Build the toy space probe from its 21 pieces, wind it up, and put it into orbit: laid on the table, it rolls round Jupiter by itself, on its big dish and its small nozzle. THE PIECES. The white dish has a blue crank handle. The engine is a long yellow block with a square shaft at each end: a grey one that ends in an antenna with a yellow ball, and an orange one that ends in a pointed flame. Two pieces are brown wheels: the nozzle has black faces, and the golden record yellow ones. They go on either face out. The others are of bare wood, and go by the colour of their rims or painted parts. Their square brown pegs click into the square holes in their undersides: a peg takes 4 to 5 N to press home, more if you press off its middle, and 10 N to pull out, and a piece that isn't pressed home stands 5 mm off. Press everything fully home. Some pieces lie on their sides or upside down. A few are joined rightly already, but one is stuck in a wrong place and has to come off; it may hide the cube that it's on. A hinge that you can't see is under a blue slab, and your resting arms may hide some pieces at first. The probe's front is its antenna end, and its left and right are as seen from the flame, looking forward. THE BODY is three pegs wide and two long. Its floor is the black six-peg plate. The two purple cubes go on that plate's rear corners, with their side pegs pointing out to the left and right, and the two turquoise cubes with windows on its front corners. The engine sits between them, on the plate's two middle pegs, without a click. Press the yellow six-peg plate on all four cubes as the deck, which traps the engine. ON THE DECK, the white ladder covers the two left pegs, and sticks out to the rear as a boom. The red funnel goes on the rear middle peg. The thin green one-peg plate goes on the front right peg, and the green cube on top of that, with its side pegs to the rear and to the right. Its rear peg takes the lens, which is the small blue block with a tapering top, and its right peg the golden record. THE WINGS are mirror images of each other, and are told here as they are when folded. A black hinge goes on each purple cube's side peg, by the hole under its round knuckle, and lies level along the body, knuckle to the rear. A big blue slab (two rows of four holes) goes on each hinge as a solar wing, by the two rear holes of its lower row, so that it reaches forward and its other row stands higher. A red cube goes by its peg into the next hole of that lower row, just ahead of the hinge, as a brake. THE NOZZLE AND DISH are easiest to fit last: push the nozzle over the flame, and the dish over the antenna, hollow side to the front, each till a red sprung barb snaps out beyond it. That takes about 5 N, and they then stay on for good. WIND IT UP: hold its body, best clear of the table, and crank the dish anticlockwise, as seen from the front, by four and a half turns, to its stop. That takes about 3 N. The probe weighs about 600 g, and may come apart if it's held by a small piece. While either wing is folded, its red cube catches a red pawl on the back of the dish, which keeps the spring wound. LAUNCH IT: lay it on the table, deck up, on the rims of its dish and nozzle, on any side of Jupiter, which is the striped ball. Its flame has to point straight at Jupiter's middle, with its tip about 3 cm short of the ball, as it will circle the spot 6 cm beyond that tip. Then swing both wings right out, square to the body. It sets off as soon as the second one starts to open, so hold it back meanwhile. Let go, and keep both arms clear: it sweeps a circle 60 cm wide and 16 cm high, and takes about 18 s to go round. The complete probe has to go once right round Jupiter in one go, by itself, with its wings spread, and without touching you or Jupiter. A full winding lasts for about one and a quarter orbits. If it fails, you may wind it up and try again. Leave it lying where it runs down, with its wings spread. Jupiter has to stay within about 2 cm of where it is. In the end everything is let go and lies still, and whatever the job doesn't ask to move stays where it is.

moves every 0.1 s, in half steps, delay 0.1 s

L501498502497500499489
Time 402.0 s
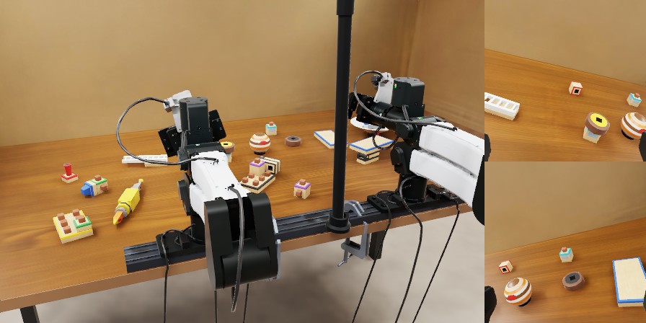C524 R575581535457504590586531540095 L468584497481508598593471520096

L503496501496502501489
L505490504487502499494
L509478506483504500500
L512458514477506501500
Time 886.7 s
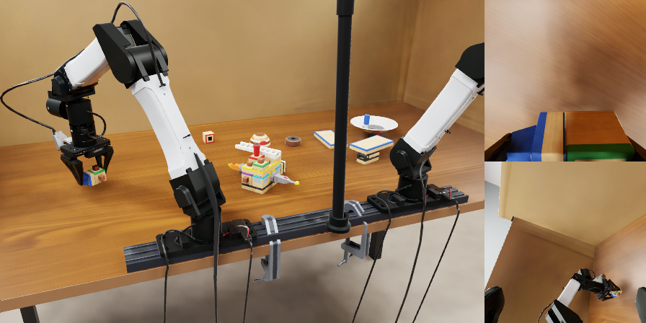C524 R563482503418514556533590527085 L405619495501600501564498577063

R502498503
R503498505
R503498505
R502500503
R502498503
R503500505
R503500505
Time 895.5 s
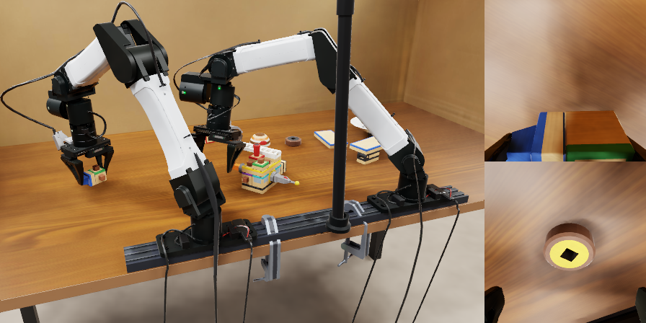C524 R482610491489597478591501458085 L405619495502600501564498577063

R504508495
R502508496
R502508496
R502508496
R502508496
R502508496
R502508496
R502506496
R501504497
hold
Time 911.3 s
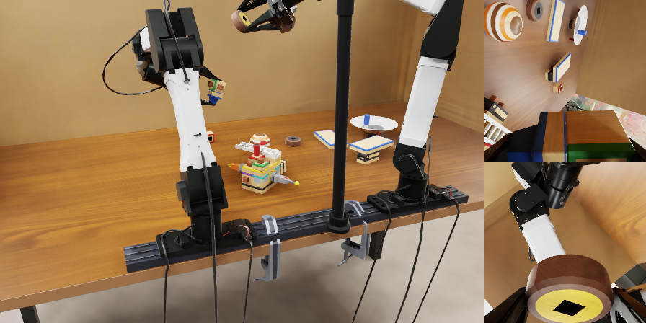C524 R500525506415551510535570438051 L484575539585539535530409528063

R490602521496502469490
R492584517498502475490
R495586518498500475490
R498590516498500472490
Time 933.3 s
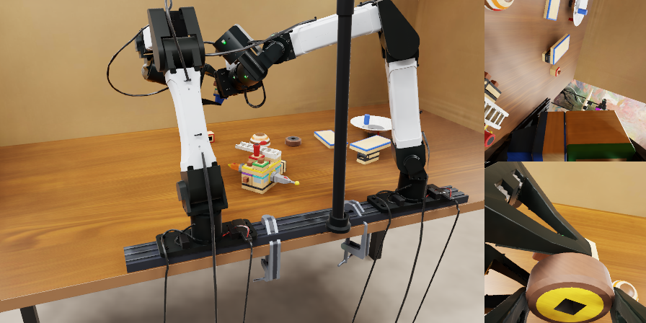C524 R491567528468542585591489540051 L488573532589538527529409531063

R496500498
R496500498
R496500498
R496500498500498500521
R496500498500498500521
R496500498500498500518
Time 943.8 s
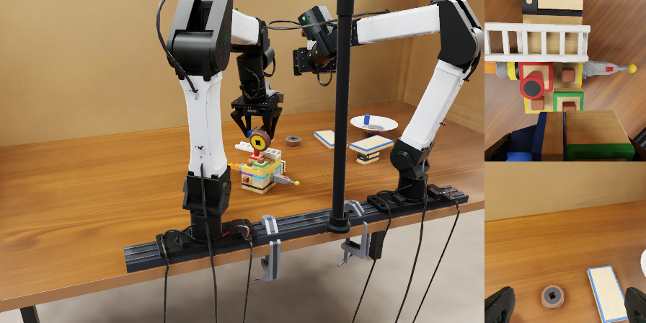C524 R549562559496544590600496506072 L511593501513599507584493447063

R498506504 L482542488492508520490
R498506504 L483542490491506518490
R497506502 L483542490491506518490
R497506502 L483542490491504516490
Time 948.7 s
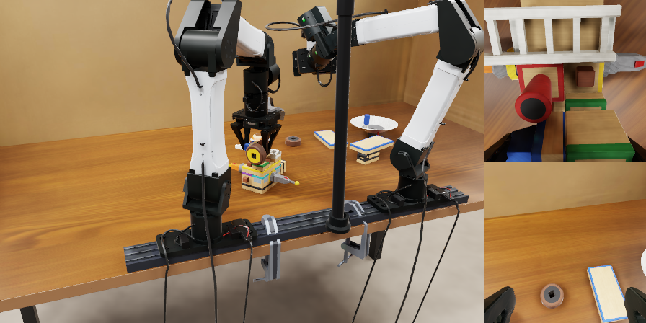C524 R549563560496545589600495507072 L508602501502600501582499443063

L497512495494498502490
L496510493
L496510493
L496510493
L496510493
L496510493
L496510493
L496510493
L497510492
L497510492
L497510492
L496508493
L497508492
L496508493
L497508495
L494506492
L493502490
L495502489494500502490
L497502485493500500490
L494504487494500502490
L488506486493500504490
L490506482493500504490
L493508478491500504490
L491510480491500504490
L488512482491500504490
L491512487492500503490
L496512491494500502490
L498512494496500501490
L496512491
L496512491494500502490
L495512489494500502490
L496512491494500502490
L495512489494500502490
L493512490494500502490
L493512490494498502490
L495512489494500502490
L496512491494500502490
L496512491494500502490
L496512491494500502490
L493512490494500502490
L493512490494500502490
L493506490495500503490
L491502487495500503490
L493504483492500503490
L496504481491500501490
L492506481492500503490
L485506481492500506490
L486508476489500505490
L490510471485502503490
L488512472486500505490
L485514474487500506490
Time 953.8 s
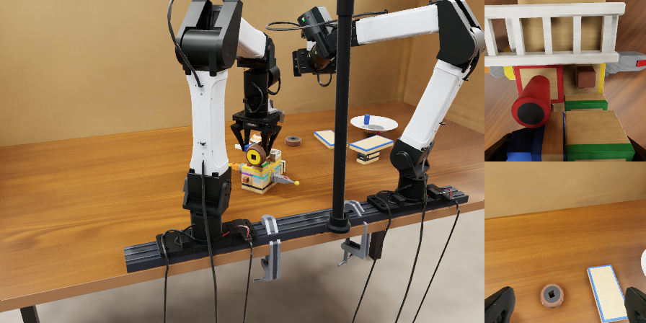C524 R549563560496545589600495507072 L508603501501600499582499443063

L488514482491500504490
L493512486492500503490
L496512491494500502490
L499512496497500499490
L498512494
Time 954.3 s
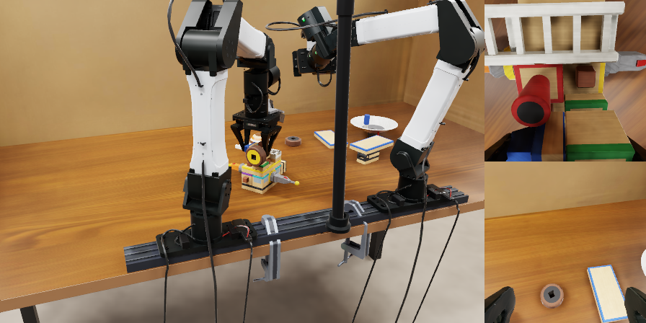C524 R549563560496545589600495507072 L508603501501600499582499443063

L496512491
L496512491
L496512491
L496512491
L496512491
L496512491
L496512491
L496512491
L496512491
L496512491
L496512491
L496512491
L496512491
L492506488495500503490
L489502488493500504490
L490504482492500503490
L495504479491500501490
L488506479491500504490
L481508479491500508490
L484510472488500508490
L486512466485500506490
L483512468486500507490
L481514472487500509490
L487514480490500507490
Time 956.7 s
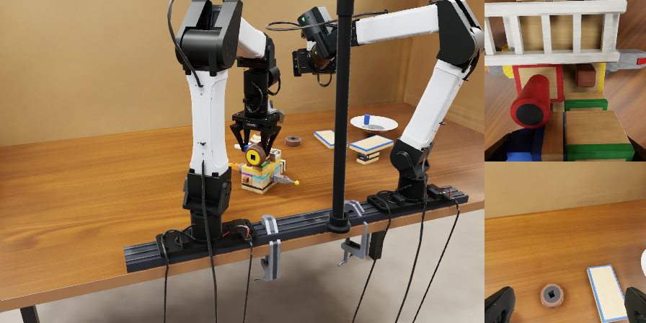C524 R549563560496545589600495507072 L508603500500600499582499443063

L490514485491500504490
L495512489494500502490
L497512492496500501490
L501512497497500499490
L498512494
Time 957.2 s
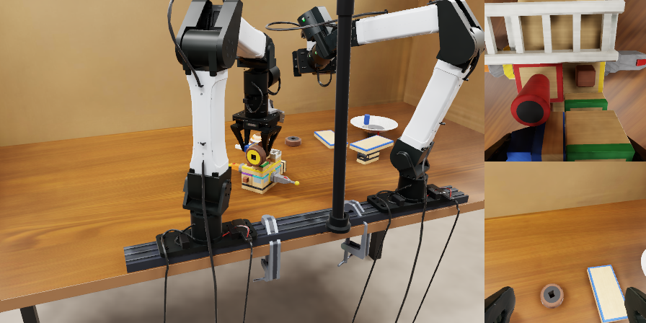C524 R549563560496545589600495507072 L508603501501600499582499443063

L497512492
L497512492
L497512492
L497512492
L496512493
L496512493
L497512492
L497512492
L496512493
L496512493
L496512493
L497512492
L497512492
L488508489496500505490
L480504485496500508490
L483506475490500507490
L486506469487502506490
L479508473488500508490
L473508478491500511490
L479510473490500510490
L484512470487502506490
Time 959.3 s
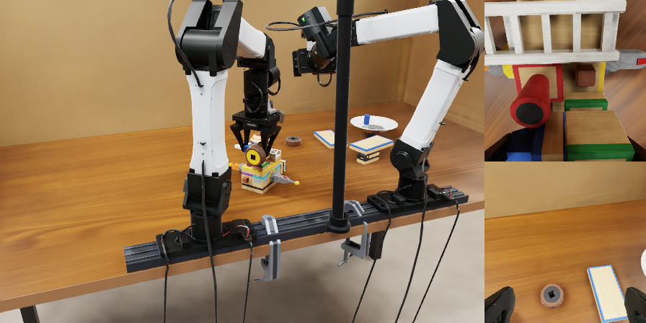C524 R549563560496545589600495507072 L508603500501600499582499443063

L481514472488500508490
L475516474488500511490
L481514479491500508490
L486514483492500506490
L489514488493500504490
L494512492497500502490
L497512495498500501490
L497512492
L497512492
L496512493
L496512493
L496512493
L496512493
L496512493
L496512493
L496512493
L494512495
L496512493
L496512493
L496512493
L496512493
L497508495497500499490
L497506495
L501500497502500499490
L503496501
L502492499503500498490
L500488500
L499488498
L498486497
L498486497
L498486497
L498486497
L498486497
L498486497
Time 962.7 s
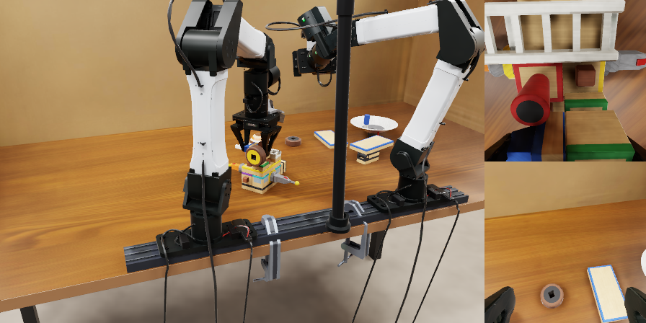C524 R549563560496545589600495507072 L508603501501600499582499443063

L499488498
L499494498
hold
hold
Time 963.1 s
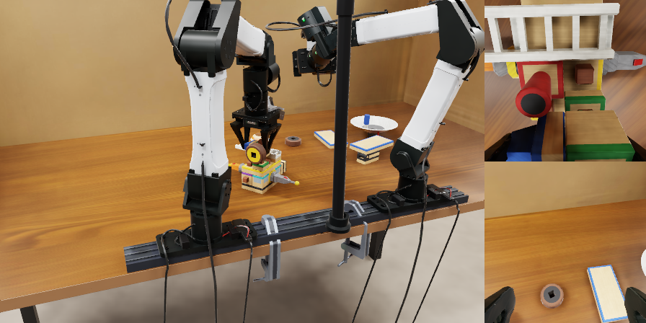C524 R549563560496545589600495507072 L508601501502600501582499443063

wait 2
L501502497
L499504496
L499504496498500501490
L499504496
L498506497496500501490
L498508497
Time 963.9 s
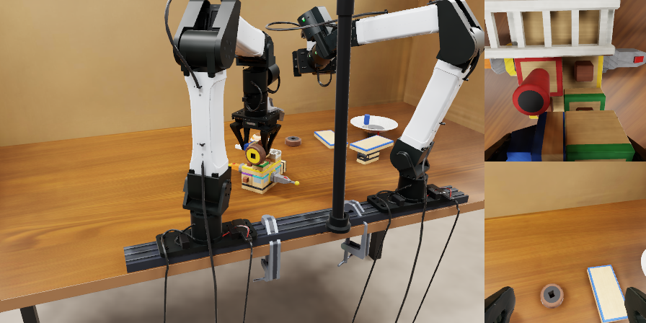C524 R549563560496545589600495507072 L508602500501600501582499443063

L499508498
L500510500
L500512500496500501490
L500514500494500502490
L500516500492500503490
L500520500492500503490
L500520500492500503490
L499520498492500503490
L499518498492500503490
L499518498492500503490
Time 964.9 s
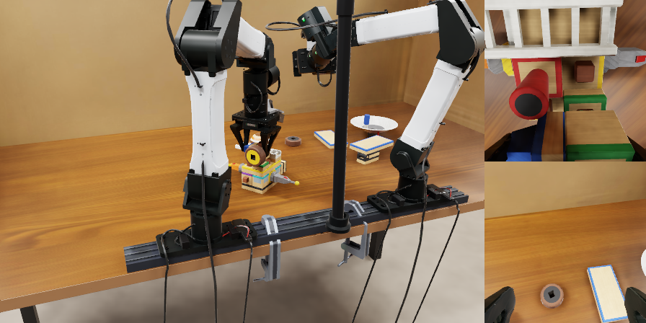C524 R549563560496545589600495507072 L508603500501600499582499443063

L499516498494500502490
L499516498
L499516498494500502490
L499514498494500502490
L499514498494500502490
L499514498
L499514498
L499514498
L499514498
L499514498
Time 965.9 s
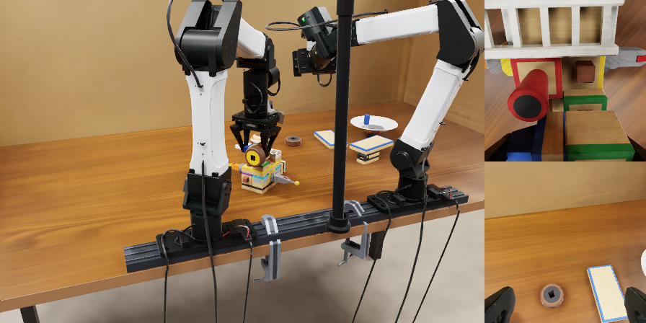C524 R549563560496545589600495507072 L508604500501600499582499443063

L500510500
L500500500
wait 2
L502500499503500498490
L499506496502500499490
L496510491498500501490
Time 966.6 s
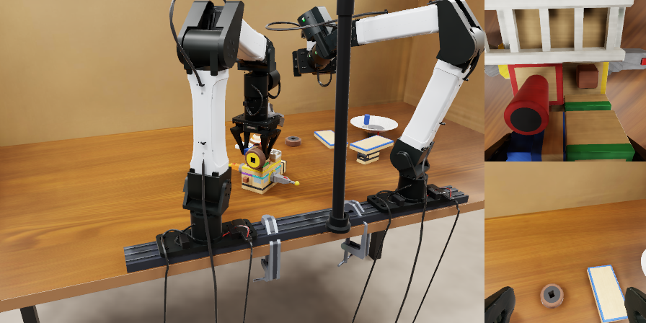C524 R549563560496545589600495507072 L508605500500600497582498443063

L495512489495500503490
L491516487493500504490
L491520487493500504490
L489524483492500506490
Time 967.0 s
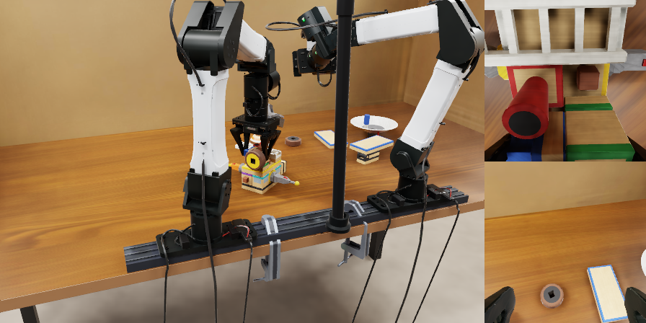C524 R549563560496545589600495507072 L508606500500600497582498443063

L490522485492500506490
L489522483492500506490
L489522483492500506490
L489522483492500506490
L492514488493500504490
L496506491497500502490
L499500496500500500490
L502492499503500498490
L502492499
L502492499
L502492499
L502492499
L502492499
L502492499
L502494499
L502494499
L502494499
L502494499
L502494499
L502494499
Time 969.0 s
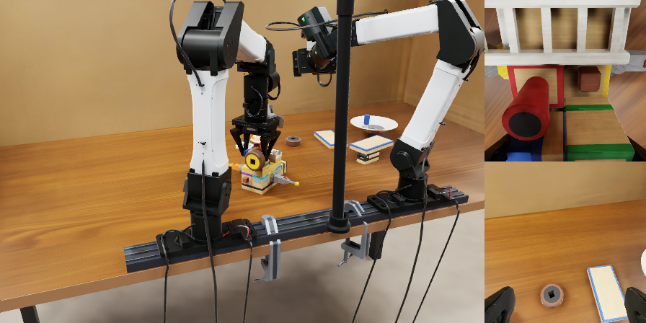C524 R549563560496545589600495507072 L508606500500600497582498443063

L501494502
L501494502
L502494503
L502494503502500499520
L502494503502500499520
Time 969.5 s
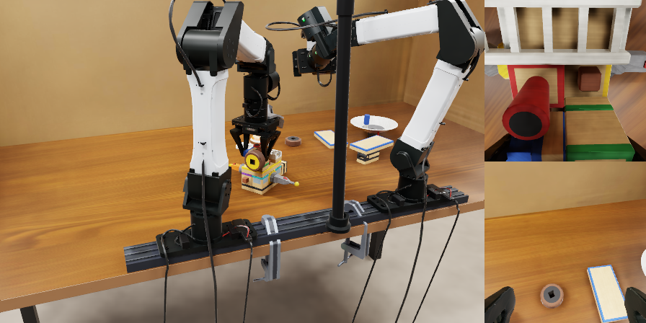C524 R549563560496545589600495507072 L508606499500600497582498443064

L502494503502500499518
L501494504
L501494504
L501494504
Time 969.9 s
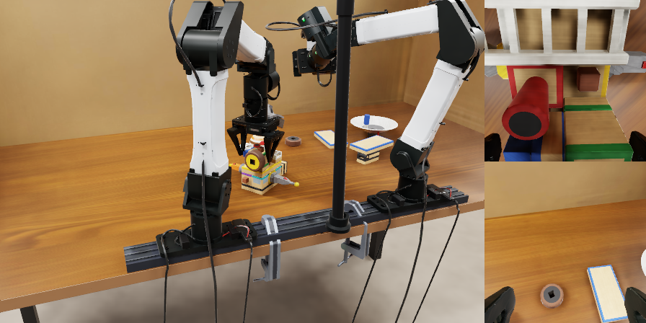C524 R549563560496545589600495507072 L508606499501600497582498443082

L501494504
L501494504
L501494504
L501496504
L501496504
L501496504
L501496504
L501496504
L501496504
L501496504
L501496504
L501496504
L501496504
L501498504
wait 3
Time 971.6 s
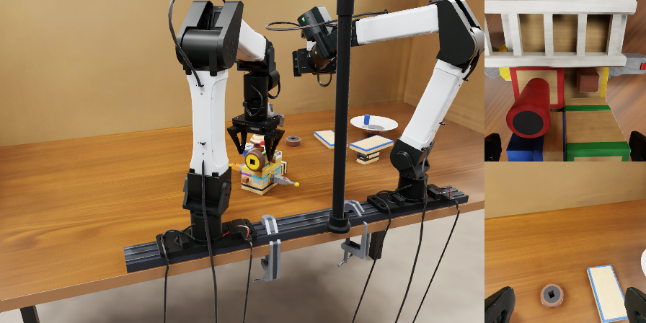C524 R549563560496545589600495507072 L508605500501600498582498443082

hold
R502504503498500501524 L498496501
R504510507497502499524 L498494501
R514522517489504498511 L498484501
R520536525482506498500 L498476501
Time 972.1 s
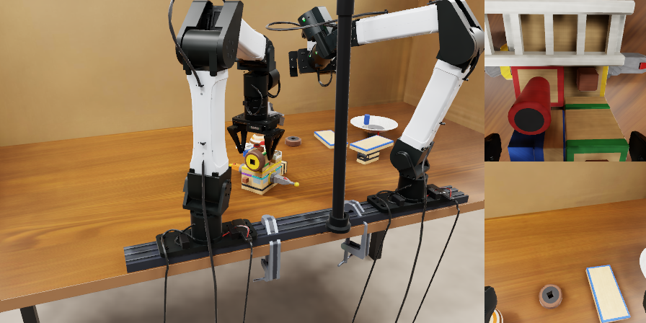C524 R549563560497545589600495506095 L508605500501600498582498443082

R530546533473508499500 L499464503
R530546537470510506500 L501458504
R516526528478508510500 L501468504
R519530524476508511500 L501476504
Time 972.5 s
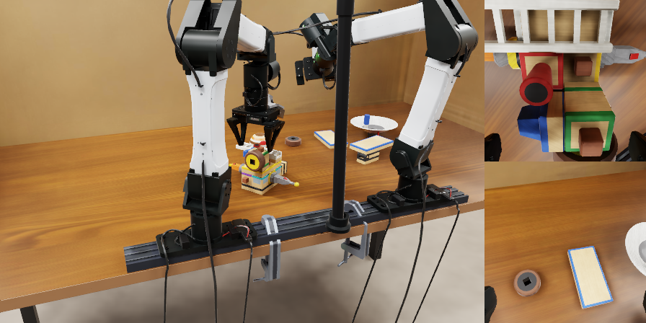C524 R557572565507558581599489500095 L508598500501600497582498443082

R527536525472512512500 L498478501
R523530523476510511500 L498482501
R526536521474512515500 L499488503
R531540517471514517500 L500492500
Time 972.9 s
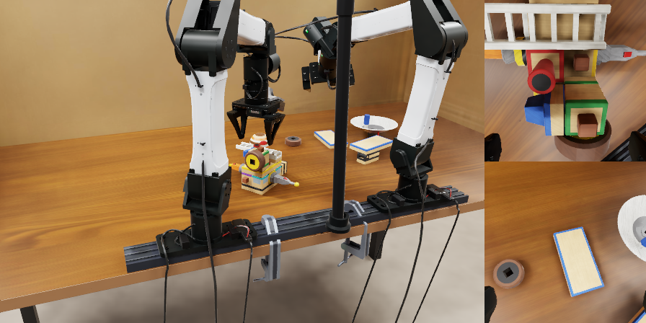C524 R564579569512570571599490494095 L508595500501600498582498443082

R523528516477512516500 L499494498
R522532511475514517500
R528534510471516517500
R544542511467524520500
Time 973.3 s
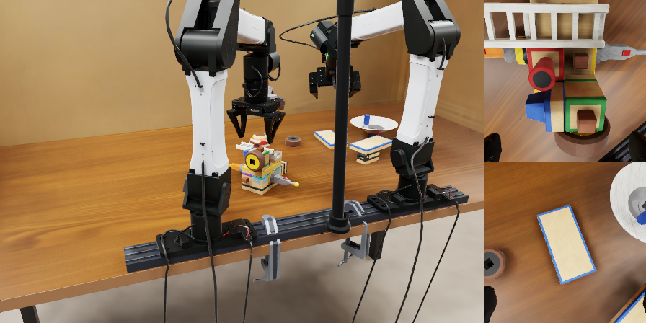C524 R571586570515581557599492486095 L508594500501600498582498443082

R544544508467526522500
R540542502468526524500
R539536500469526526500
R535534495470528527500
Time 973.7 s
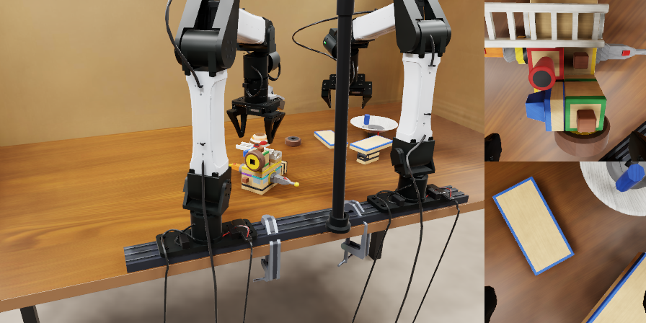C524 R582594570516591537596494472095 L508594500501600498582498443082

R535532495470528527500
R532530493471530529500
R529526493471530529500
R527524489473530528500
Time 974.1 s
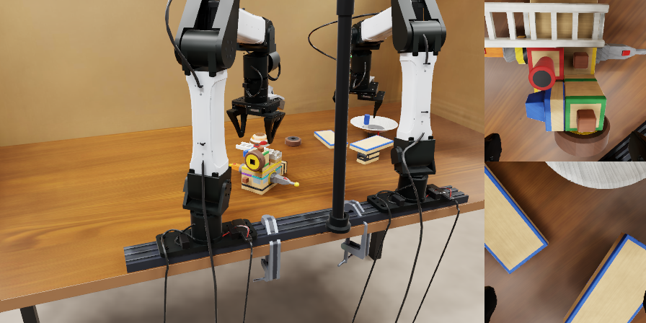C524 R591601568511598518590497458095 L508594500501600498582498443082

R527522489474532530500
R524518489476532529500
R524516489476534529500
R521514488477534530500
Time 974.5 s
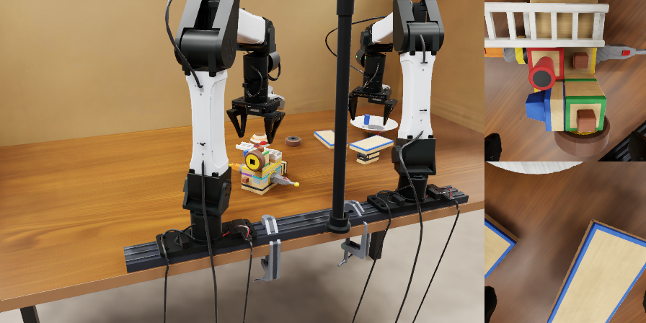C524 R598605565502600500582498443095 L508594500501600498582498443082

R518512490480532528500
R507506496484526523500
R501502497487522521500
R501500497489520520500
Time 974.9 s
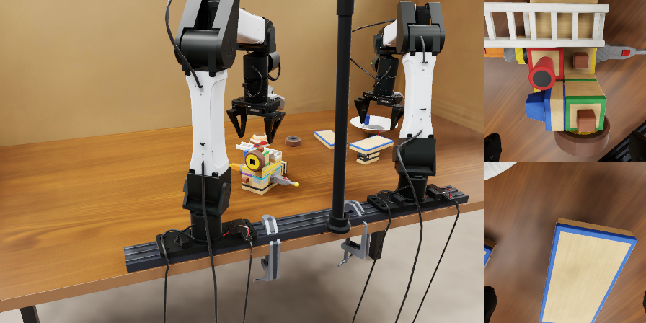C524 R603607562491599489572499431095 L508594500501600498582498443082

R505502497491520518500
R502502499491518516500
R502502499491516516500
R502500499490518517500
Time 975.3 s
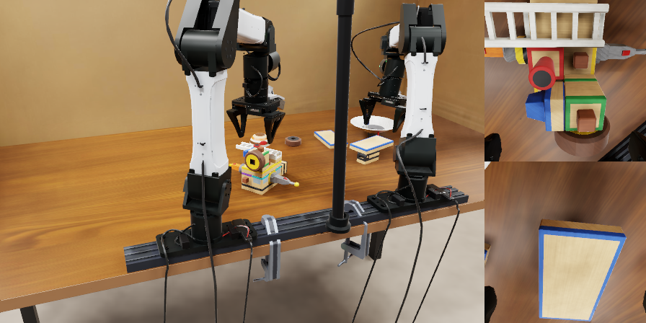C524 R605608561484598485566499425095 L508594500501600498582498443082

R500500500492516513500
R499500503495512511500
R494498502497510509500
R495496503497508509500
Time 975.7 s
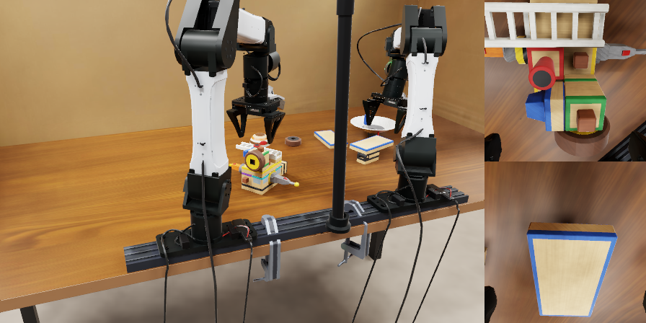C524 R607608560479596482561499421095 L508594500501600498582498443082

R493498504498506508500
R493498504499504506500
R492498503499504506500
R493498504499504506500
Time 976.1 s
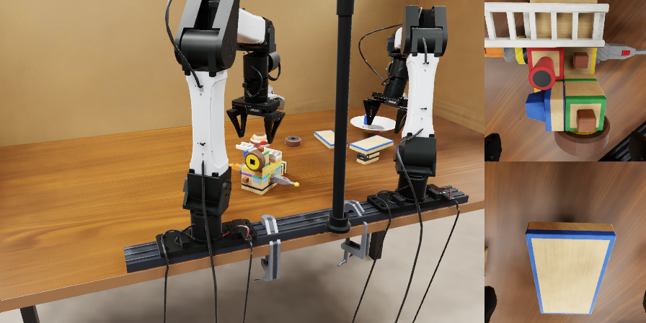C524 R607608560478596482560499420095 L508594500501600498582498443082

R493498504499504506500
R493498504499504506500
R493498504499504506500
R493498504499504506500
R494500502
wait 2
